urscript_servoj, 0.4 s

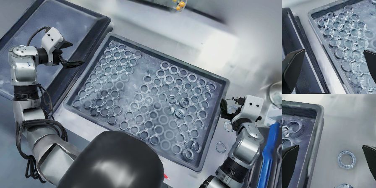R joints -51 -29 -9 14 9 59 29, 423 -209 94, 77 21 -60, 24 -97 -4, 82. L joints -19 67 38 14 -9 46 -78, 281 367 166, 72 -34 -60, -41 -91 2, 82. Camera 102 -3 710, 28 16 -94, 50 -87 0
servoj([-0.8840, -0.5121, -0.1518, 0.2377, 0.1640, 1.0219, 0.5118]) # right
rq_move(0) # right
servoj([-0.3315, 1.1681, 0.6690, 0.2405, -0.1564, 0.8073, -1.3701]) # left
rq_move(0) # left

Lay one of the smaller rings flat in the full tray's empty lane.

servoj([-0.9922, -0.5872, -0.0930, 0.4897, 0.2745, 0.9666, 0.3710]) # right
